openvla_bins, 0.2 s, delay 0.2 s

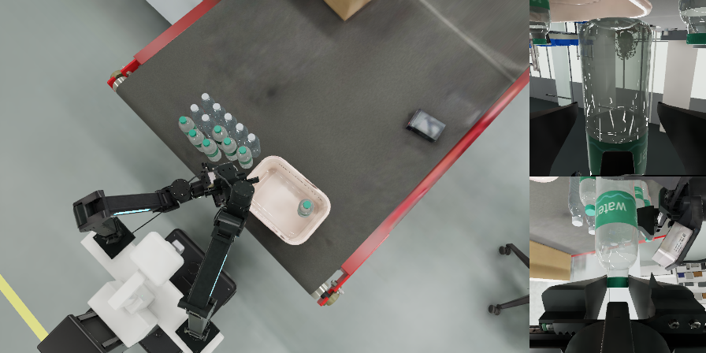R -118 -20 1135, -23 -67 70, -96 26 -7, 27. L -119 5 1255, 93 -32 15, -35 -91 21, 80. Camera 1488, 0 -23 -97

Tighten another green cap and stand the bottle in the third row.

127 128 128 128 127 128 0 129 127 128 128 128 128 213
